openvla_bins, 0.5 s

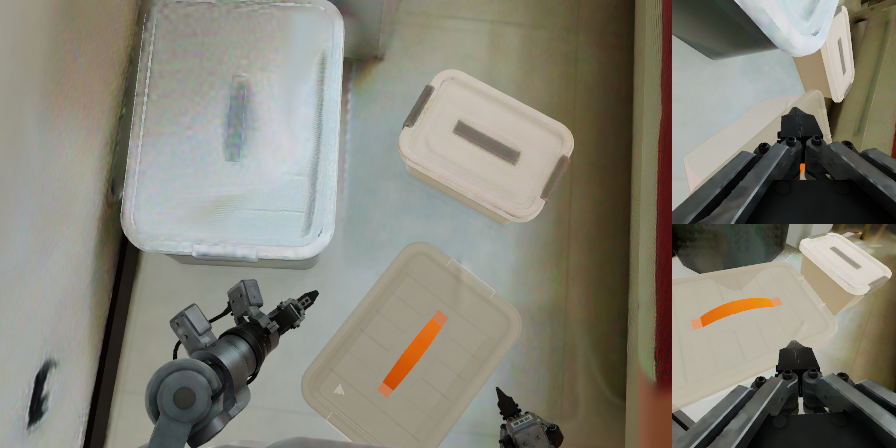R 241 248 1136, -24 -55 80, 88 -48 -6, 0. L -33 107 1172, 52 -35 78, 61 -48 -63, 0. Camera 1425, 0 -25 -97

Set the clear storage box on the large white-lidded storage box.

127 141 139 114 134 112 0 138 133 141 96 152 114 0
